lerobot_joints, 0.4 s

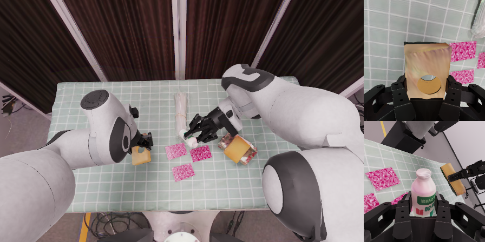R joints 9 33 -3 -112 54 95 112, 448 -6 130, -52 74 -42, 31 62 72, 34. L joints 9 -6 -16 -153 -19 142 -51, 389 181 138, -9 -16 -98, 27 -96 13, 54. Camera 186 12 886, 40 3 -92, 7 -100 0
{"right_j1.pos": 8.8, "right_j2.pos": 32.6, "right_j3.pos": -3.3, "right_j4.pos": -112.4, "right_j5.pos": 54.3, "right_j6.pos": 94.5, "right_j7.pos": 111.8, "right_grip.pos": 40, "left_j1.pos": 9.3, "left_j2.pos": -6.1, "left_j3.pos": -16.2, "left_j4.pos": -153.2, "left_j5.pos": -18.9, "left_j6.pos": 141.9, "left_j7.pos": -51.3, "left_grip.pos": 63}

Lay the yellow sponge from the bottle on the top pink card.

{"right_j1.pos": 11.3, "right_j2.pos": 36.9, "right_j3.pos": -3.7, "right_j4.pos": -112.3, "right_j5.pos": 62.3, "right_j6.pos": 93.5, "right_j7.pos": 147.4, "right_grip.pos": 0, "left_j1.pos": 12.3, "left_j2.pos": -6.6, "left_j3.pos": -17.5, "left_j4.pos": -155.7, "left_j5.pos": -6.5, "left_j6.pos": 143.4, "left_j7.pos": -61.1, "left_grip.pos": 16}
